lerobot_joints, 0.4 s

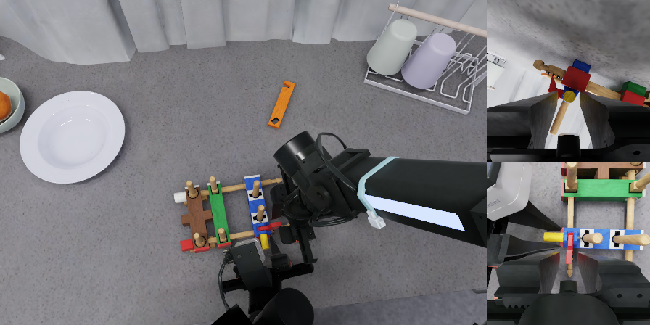R joints 19 108 51 -22 -16 116, 285 -101 85, 3 32 -95, 100 -9 0, 23. L joints -63 133 41 59 -43 -50, 263 -73 51, 84 -28 -46, 9 92 -39, 27. Camera 157 6 756, 36 -11 -92, -29 -96 1
{"right_j1.pos": 19.3, "right_j2.pos": 108.2, "right_j3.pos": 50.5, "right_j4.pos": -22.4, "right_j5.pos": -16.2, "right_j6.pos": 115.7, "right_grip.pos": 26, "left_j1.pos": -63.4, "left_j2.pos": 133.2, "left_j3.pos": 40.7, "left_j4.pos": 58.6, "left_j5.pos": -42.5, "left_j6.pos": -50.0, "left_grip.pos": 31}

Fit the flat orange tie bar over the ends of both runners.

{"right_j1.pos": 17.1, "right_j2.pos": 103.8, "right_j3.pos": 50.9, "right_j4.pos": -27.4, "right_j5.pos": -16.4, "right_j6.pos": 113.6, "right_grip.pos": 27, "left_j1.pos": -66.2, "left_j2.pos": 129.3, "left_j3.pos": 37.3, "left_j4.pos": 56.3, "left_j5.pos": -45.5, "left_j6.pos": -52.0, "left_grip.pos": 56}
